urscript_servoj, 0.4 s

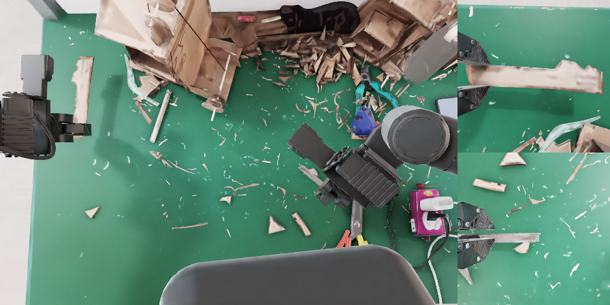R joints -52 -55 79 -121 -121 68 -63, 240 -180 59, 1 0 -100, 74 -68 1, 12. L joints -11 60 -17 -103 109 67 52, 373 363 62, 23 0 -97, -1 -100 0, 30. Camera 155 32 870, 20 0 -98, -1 -100 0
servoj([-0.9014, -0.9627, 1.3832, -2.1138, -2.1141, 1.1883, -1.0960]) # right
rq_move(227) # right
servoj([-0.1979, 1.0524, -0.3028, -1.7890, 1.9108, 1.1710, 0.9162]) # left
rq_move(185) # left

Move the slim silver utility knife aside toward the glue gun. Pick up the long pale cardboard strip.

servoj([-0.8901, -0.9991, 1.3690, -2.1118, -2.1060, 1.1715, -1.0692]) # right
rq_move(255) # right
servoj([-0.0314, 1.1328, -0.2285, -1.9515, 1.7769, 1.1228, 0.7524]) # left
rq_move(255) # left
